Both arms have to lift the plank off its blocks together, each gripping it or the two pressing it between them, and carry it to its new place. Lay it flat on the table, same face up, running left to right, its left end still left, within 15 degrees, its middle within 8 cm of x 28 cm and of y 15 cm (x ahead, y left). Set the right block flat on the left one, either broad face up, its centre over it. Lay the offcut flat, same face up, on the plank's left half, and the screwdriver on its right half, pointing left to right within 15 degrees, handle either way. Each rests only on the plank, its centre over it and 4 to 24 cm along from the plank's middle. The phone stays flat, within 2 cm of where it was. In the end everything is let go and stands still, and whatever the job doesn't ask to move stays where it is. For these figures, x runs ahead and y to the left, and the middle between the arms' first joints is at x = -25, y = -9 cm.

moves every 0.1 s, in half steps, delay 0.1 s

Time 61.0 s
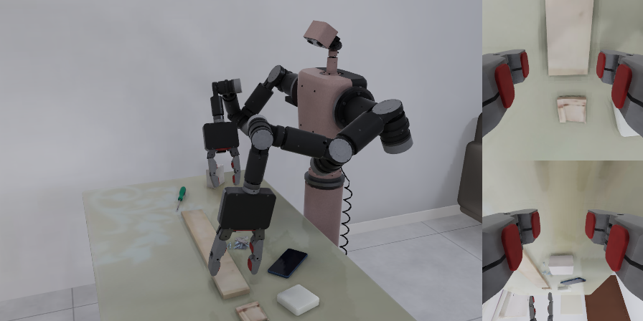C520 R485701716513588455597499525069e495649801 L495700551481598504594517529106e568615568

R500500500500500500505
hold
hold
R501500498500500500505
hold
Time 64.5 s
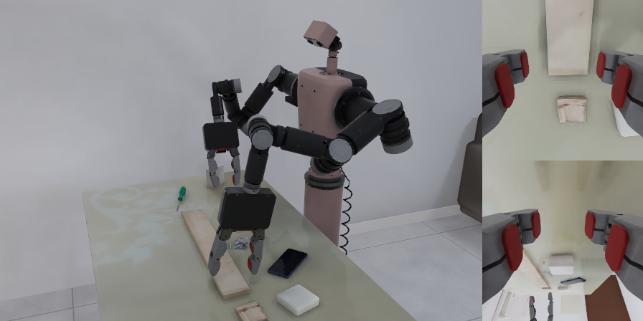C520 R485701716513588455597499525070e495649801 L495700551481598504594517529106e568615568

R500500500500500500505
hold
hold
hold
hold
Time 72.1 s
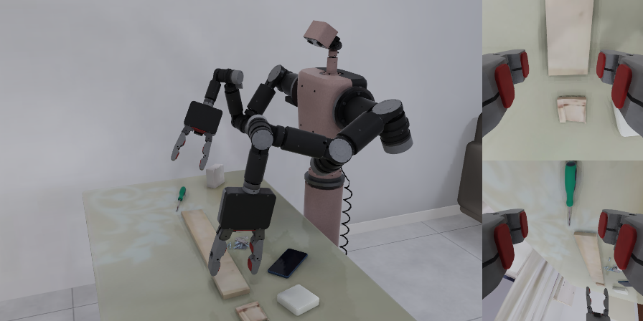C520 R441680729466580451594531486106e501652782 L495700551481598504594517529106e568615568

R487516582496536492500e528502448
R512532579497534486500e529502449
R536546571496532482500e531500452
R554552561498528478500e532498454
R570554547497524473500e528494459
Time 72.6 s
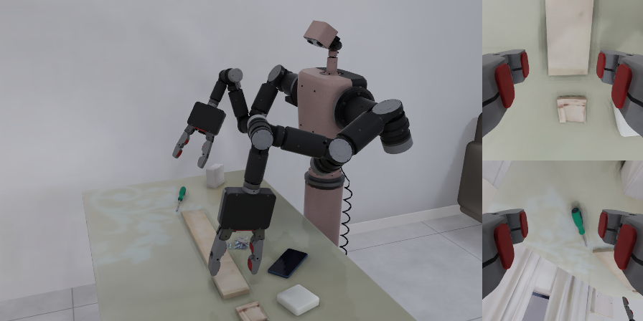C520 R445690750464584460588518457106e507652770 L495700551481598504594517529106e568615568

R577550535497520473500e526494465
R500500500500500500500
R500500500500500500500
R541540532501516481500
R506506507500506496500
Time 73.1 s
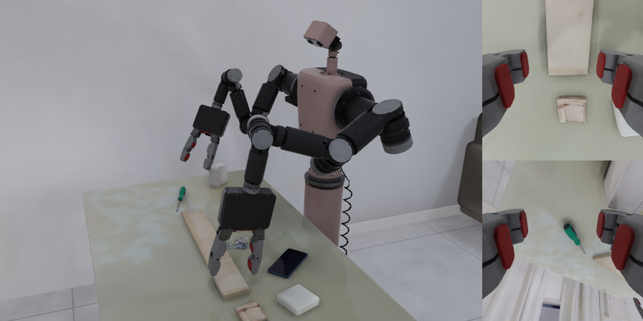C520 R447689750465585461587514453106e509652767 L495700551481598504594517529106e568615568

R512516515500512489500
Re499488485
R497496497e501488485
hold
hold
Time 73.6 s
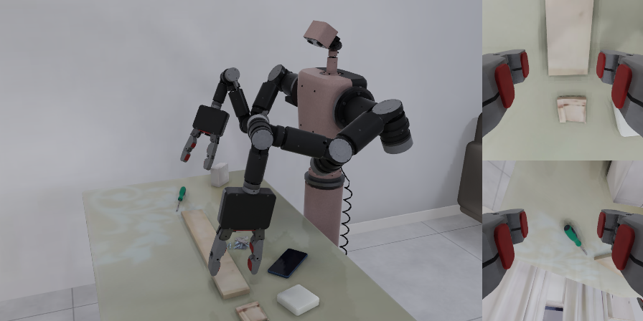C520 R449692753467587463585510448106e509650766 L495700551481598504594517529106e568615568

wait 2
R499494502
R497490501
R494484500
R493480502
R493478502
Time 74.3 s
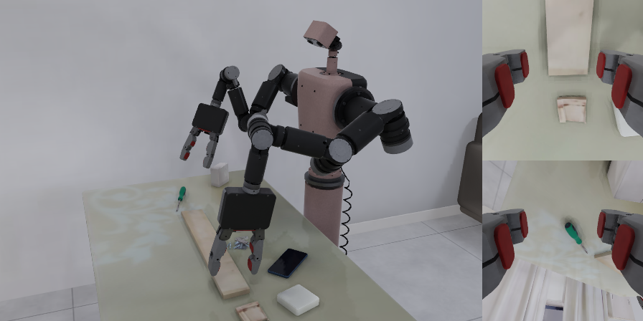C520 R448689753467587463585510448106e507648766 L495700551481598504594517529106e568615568

R493478502
R493478502
R493478502
R497486501
R500496500
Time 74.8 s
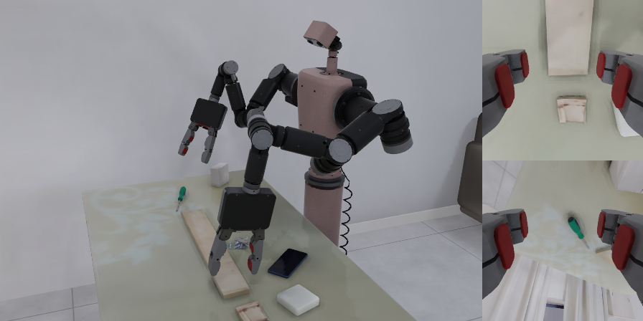C520 R447684753467587463585510448106e503644766 L495700551481598504594517529106e568615568

hold
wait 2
R496498499502496501500e497500503
R490494498505488504500e493498508
R481490499510478508500e488496515
R474488497517468513500e481494523
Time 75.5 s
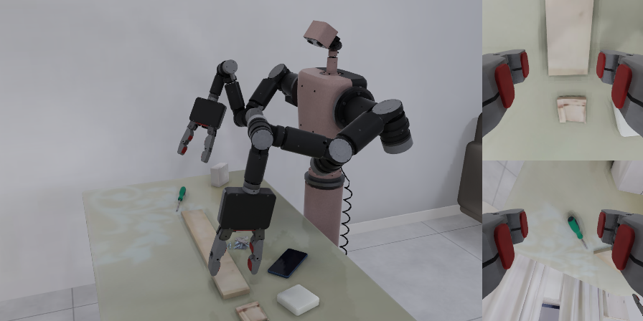C520 R445683753468587463589514456106e501643768 L495700551481598504594517529106e568615568

R470488495522460515500e476492530
R469490497525452513500e472488536
R475494499527446512500e467482543
R482500504529440508500e467480550
R492510510530438505500e465476553
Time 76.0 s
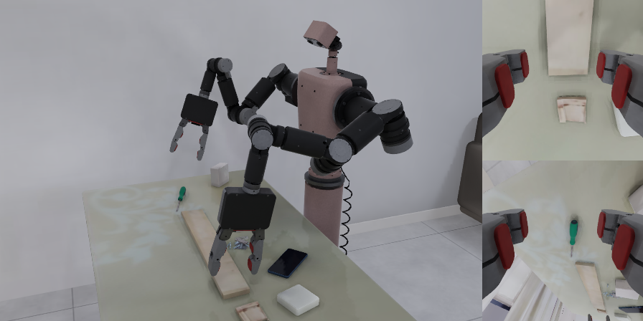C520 R438681751474592469595529507106e494639778 L495700551481598504594517529106e568615568

R504518518528440500500e469474557
R517528528526440493500e469470561
R529532538524442487500e473464562
R540532549520448482500e475462563
R550532555515454476500e479460563
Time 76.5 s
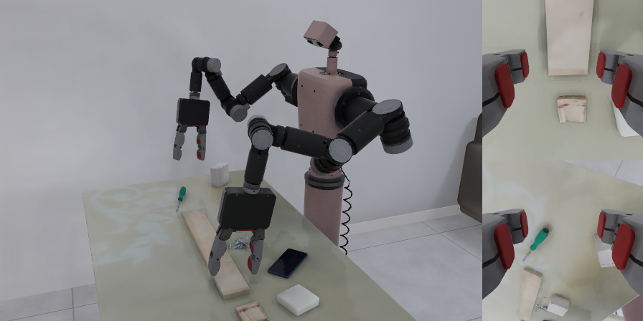C520 R445688758496598481577515563106e487631794 L495700551481598504594517529106e568615568

R558526557508460473500e484458562
R562520557502468471500e488460562
R564512553498476471500e494462557
R561504548494482475500e498464552
R554496539492488476500e499466549
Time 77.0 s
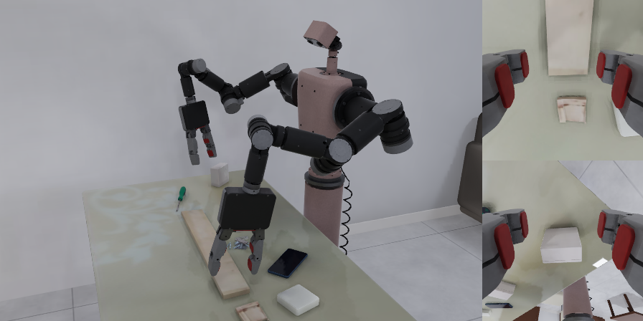C520 R461693771526595485556498583106e484621809 L495700551481598504594517529106e568615568

R547492530489494479500e502468541
R537488520489498483500e503474537
R529490515490498488500e504478529
R519492511493500491500e503486520
R511494506496502494500e502492511
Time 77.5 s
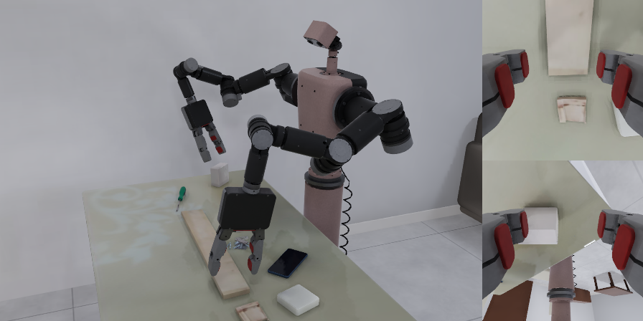C520 R471690776540589477553498585106e484615817 L495700551481598504594517529106e568615568

R504498501e500498504
hold
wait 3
R503510499
R505520498
R505524498
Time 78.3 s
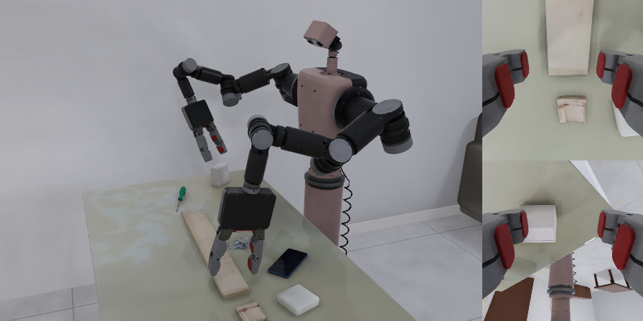C520 R471692776541588476553499585106e484615819 L495700551481598504594517529106e568615568

R506524496
R508524496
R508524496
R507520498
R505514498
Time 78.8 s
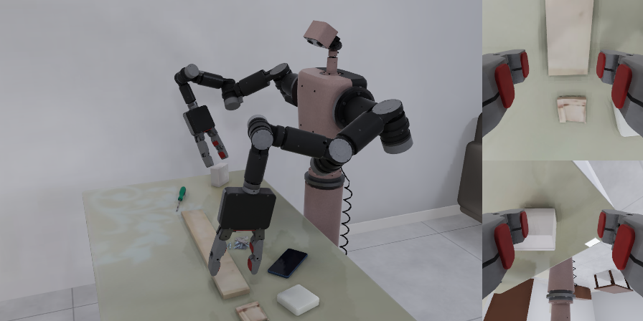C520 R473698775541588476553499585106e485619820 L495700551481598504594517529106e568615568

R508508496
R511502493
R513498494
R513496494
R514494492
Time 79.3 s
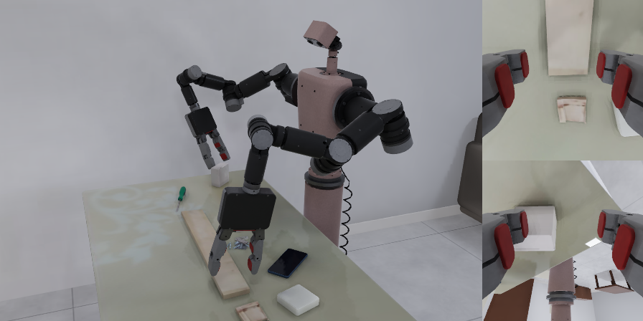C520 R475698774540588476553499585106e486622822 L495700551481598504594517529106e568615568

R516494491
R516494491
R518494492
R519496490
R519498490
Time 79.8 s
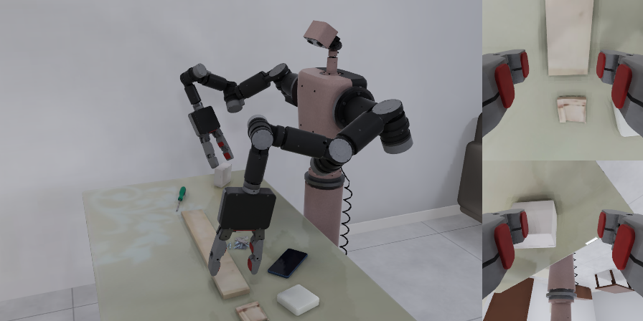C520 R480696771540588476553499585106e487623824 L495700551481598504594517529106e568615568

R519500490
R519500490
R519500490
R519500490
R519500490
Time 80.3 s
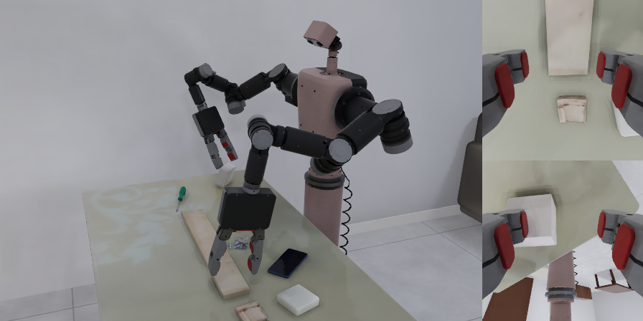C520 R485696768541588476553498585106e489625825 L495700551481598504594517529106e568615568

R519500490
R518500485
R516502480
R513502477
R511500476
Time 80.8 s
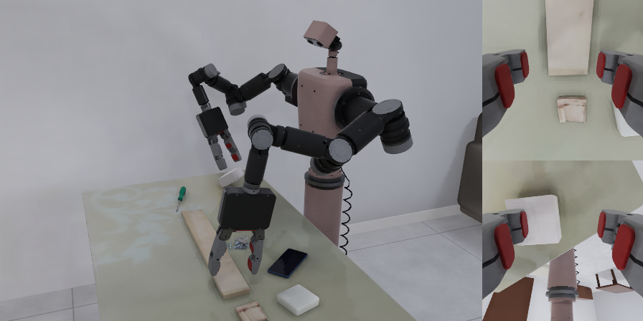C520 R489696764540588476553499585106e489627825 L495700551481598504594517529106e568615568

R507500475
R505502474
R503502474
R503500475
R504500484
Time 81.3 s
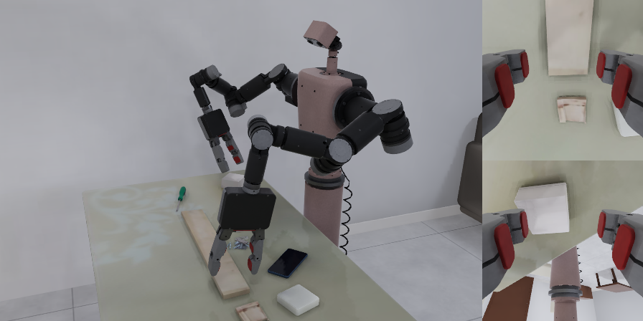C520 R491697757541588476553498585106e488628821 L495700551481598504594517529106e568615568

R503502486
R502502484
R502500484
R502500490
R501500492
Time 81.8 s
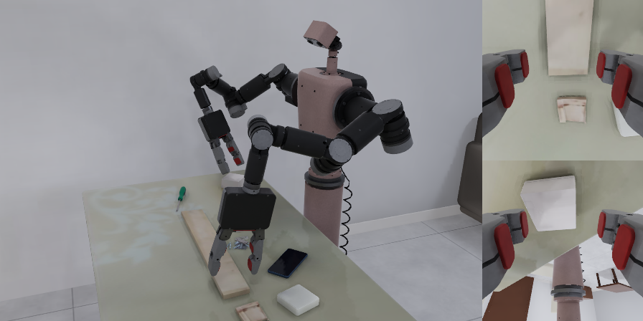C520 R491697754541588476553499585106e487629818 L495700551481598504594517529106e568615568

R502500490
R502500488
R502500488
R501500492
R500502494
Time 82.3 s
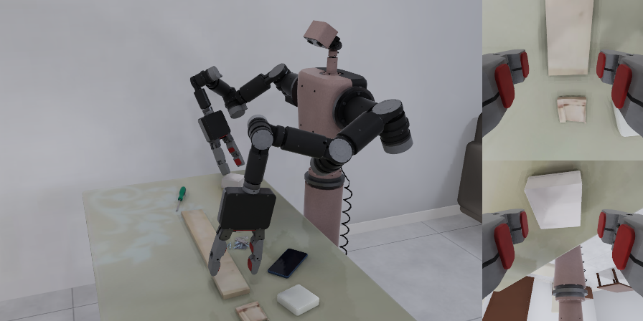C520 R492697751541588476553499585106e487629817 L495700551481598504594517529106e568615568

R501502492
R501500492
R500500494
R500500494
R500500494
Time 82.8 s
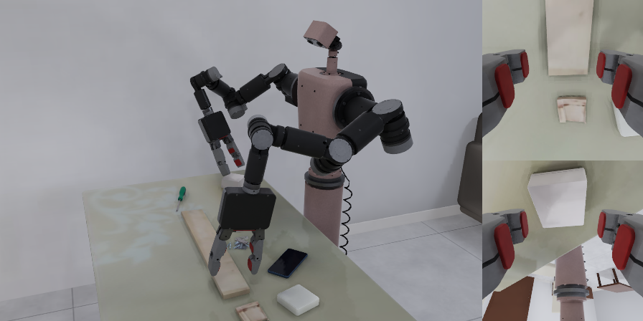C520 R492697750541588476553498585106e486629815 L495700551481598504594517529106e568615568

R502500494
R502500494
R501500496
R500500496
R500500496
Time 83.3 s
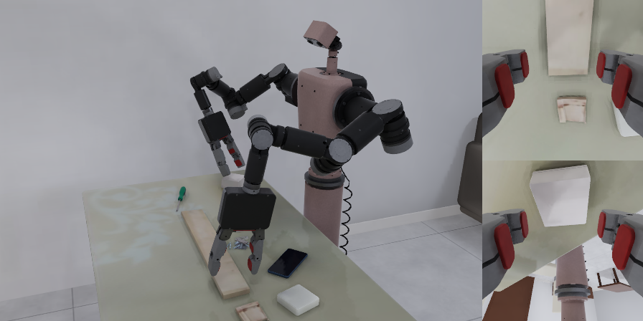C520 R492697748541588476553498585106e486629814 L495700551481598504594517529106e568615568

R501500496
R501500496
R500500496
R500502494
R502502494
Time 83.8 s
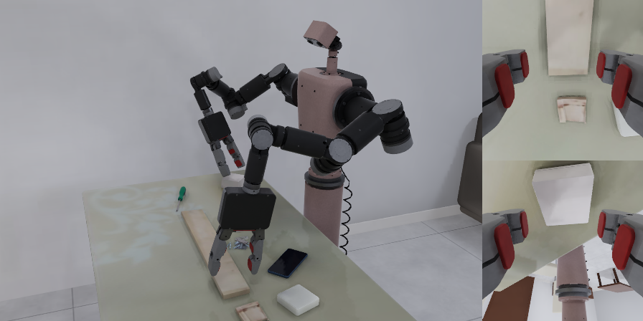C520 R492697747541588476553499585106e486629814 L495700551481598504594517529106e568615568

hold
hold
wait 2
R502510501499492502500
R506520502499484502500
R509526503500484500500
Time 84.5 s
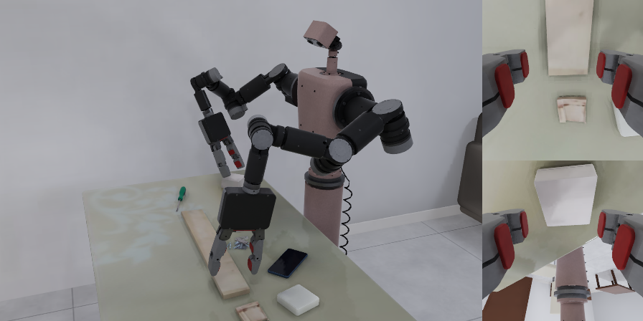C520 R492699747541589478548500588106e486630812 L495700551481598504594517529106e568615568

R508526503500484500500
R504526501500490500500
R503526499
R502526501
R502526501
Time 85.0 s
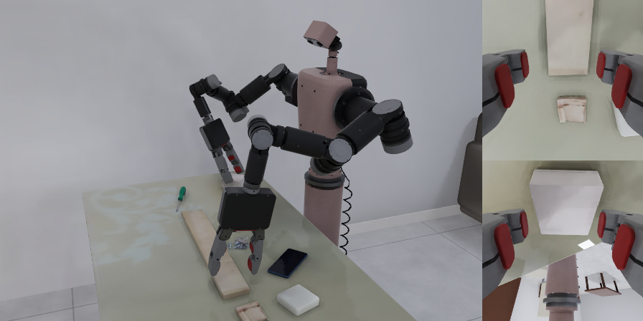C520 R493706747542589481542500591106e486632810 L495700551481598504594517529106e568615568

R502528501
R502528501
R502516501
R500508500
R500510500
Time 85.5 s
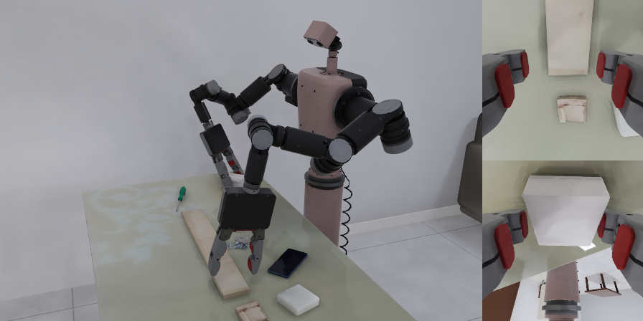C520 R493711747542589481542499591106e487635810 L495700551481598504594517529106e568615568

R500508500500500500486
R500502500500500500486
R500500500
R500502500500500500493
R500502500500500500487
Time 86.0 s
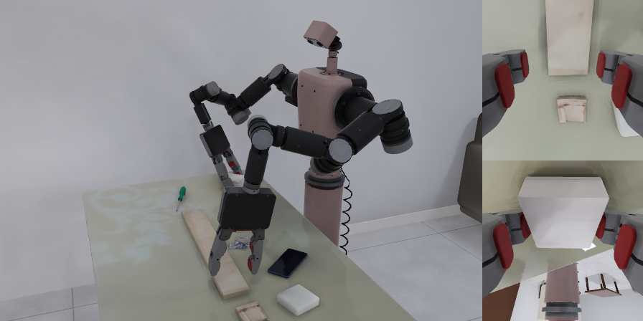C520 R493712747542589481542499591089e487635810 L495700551481598504594517529106e568615568

hold
R500502500
R500502500500500500496
R500502500500500500494
hold
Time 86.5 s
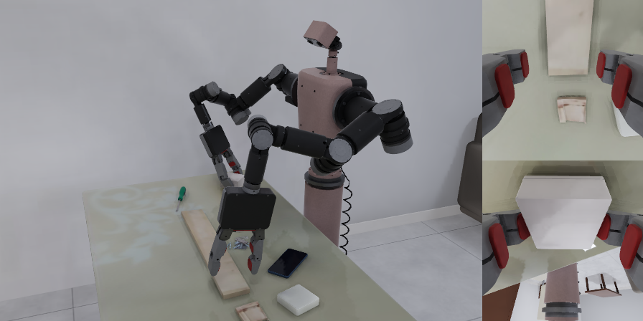C520 R493712747542589481542499591078e488636810 L495700551481598504594517529106e568615568

R500502500500500500493
R500502500500500500493
R500496500500500500487
R500490500500500500487
R500482500500500500487
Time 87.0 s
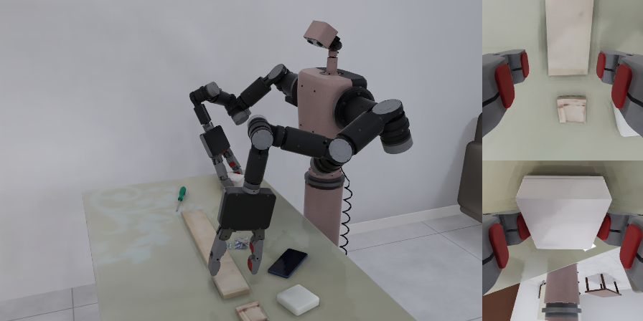C520 R494712747543589481542499591078e487635810 L495700551481598504594517529106e568615568

R500474500
R500472500
R498472499
R498472499
R498472499
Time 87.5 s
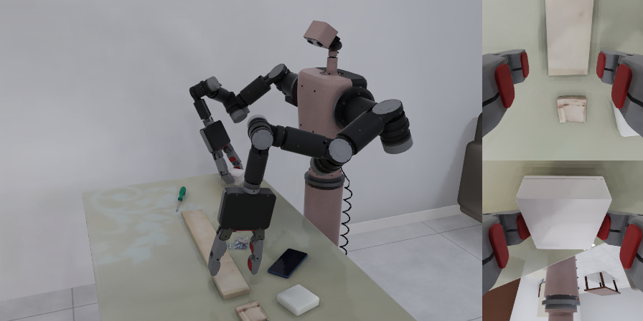C520 R494705747543588482542499591078e486632810 L495700551481598504594517529106e568615568

R498484499
hold
hold
hold
R500502494500502500490e500500496
R498504476503508499490e499502487
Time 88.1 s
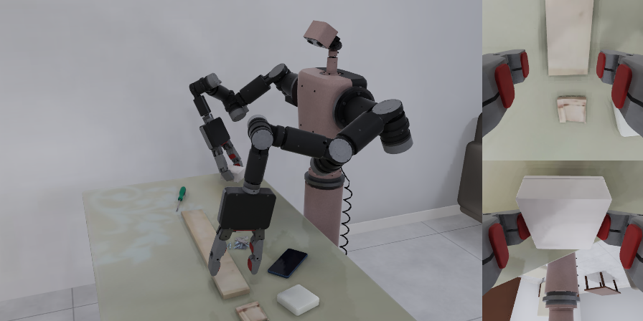C520 R494703747543588481542499591078e486631808 L495700551481598504594517529106e568615568

R499506451503514499490e496500471
R499506427503520499490e496502460
R497506409504524500490e497500445
R500506391504528500490e496496435
R502504377504532500490e499492427
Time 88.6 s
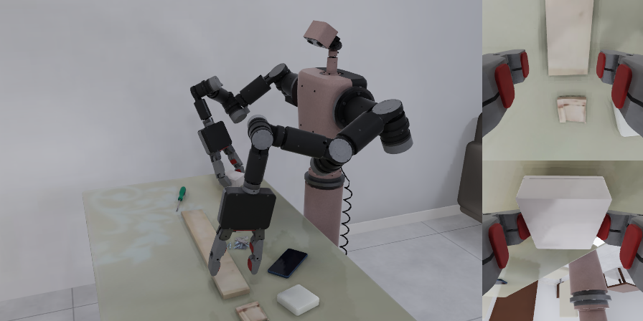C520 R493705726539589476560495580078e485631797 L495700551481598504594517529106e568615568

R505500370504532500490e504490419
R507496364504532500490e508486414
R511492359504534501490e512480415
R515486361501534503490e517478419
R518480364499532504490e522478423
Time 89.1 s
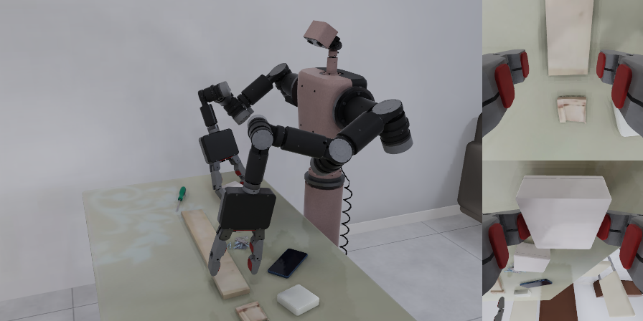C520 R495703690530590468583492555078e488627777 L495700551481598504594517529106e568615568

R522476372497530503490e526476424
R525472381496526505490e527474431
R525470392494522504490e529474438
R524470406492518504490e528476448
R521474425495516502490e523478460
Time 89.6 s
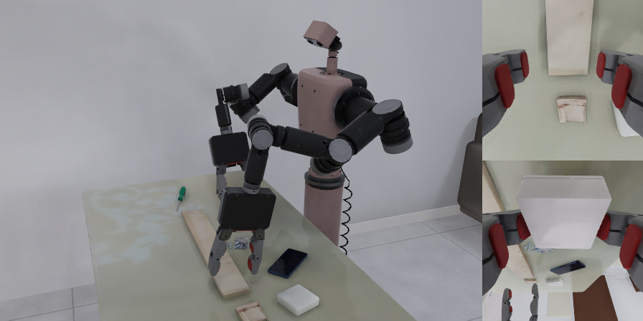C520 R501696659518589458594497533078e494621761 L495700551481598504594517529106e568615568

R516480446497512501490e520482469
R509486469497506501490e513492483
R504494489e504498495
hold
hold
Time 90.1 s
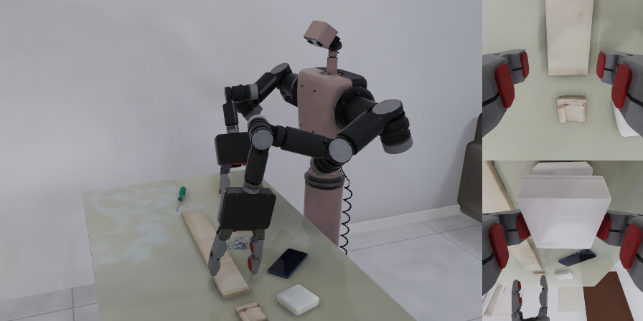C520 R502694652514589456596498527078e497619755 L495700551481598504594517529106e568615568

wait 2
R501510498
R500520500
R500524500
R500524500e515538495
R500522500e518542492
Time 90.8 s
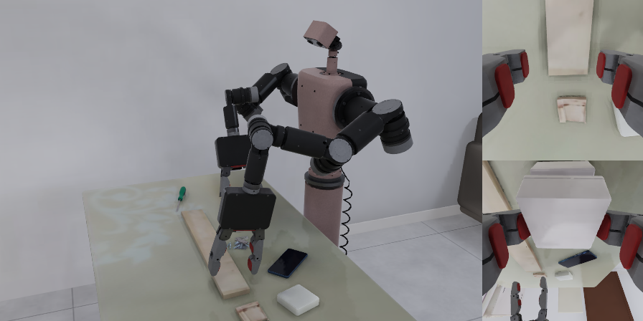C520 R502698652513589456596499527078e498621755 L495700551481598504594517529106e568615568

R506522496
R503518499
R502514501
R502510501
R500506500e510518495
